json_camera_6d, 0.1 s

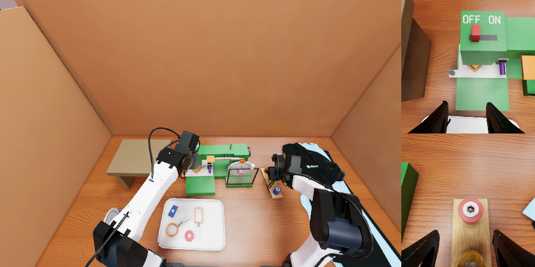R 392 205 875, -4 6 100, 100 -8 4, 51. L -57 123 715, 3 17 99, 100 -3 -2, 36. Camera 863, -3 -70 -71
{"right": {"position": [0.392, 0.205, 0.875], "rotation": [-0.078, -0.995, 0.058, 0.996, -0.075, 0.042], "gripper": 0.051}, "left": {"position": [-0.057, 0.123, 0.715], "rotation": [-0.021, -0.985, 0.170, 0.999, -0.025, -0.024], "gripper": 0.036}}

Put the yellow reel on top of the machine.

{"right": {"position": [0.398, 0.203, 0.844], "rotation": [-0.086, -0.996, 0.023, 0.996, -0.086, 0.034], "gripper": 0.052}, "left": {"position": [-0.057, 0.123, 0.715], "rotation": [-0.021, -0.985, 0.170, 0.999, -0.025, -0.023], "gripper": 0.036}}
